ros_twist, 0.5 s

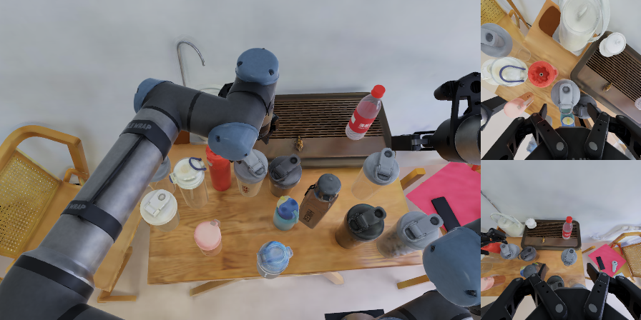R 371 -365 417, 49 -1 -87, 0 -100 1, 88. L 463 -45 245, -1 1 -100, 57 -82 -1, 87. Camera 63 13 997, 45 -3 -89, -7 -100 0

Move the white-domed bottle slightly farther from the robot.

right_twist: {linear: {x: 0.000, y: 0.000, z: 0.000}, angular: {x: 0.00, y: 0.00, z: 0.00}}
right_gripper: {position: 0.088}
left_twist: {linear: {x: -0.026, y: 0.267, z: 0.014}, angular: {x: 0.00, y: 0.00, z: 0.95}}
left_gripper: {position: 0.087}
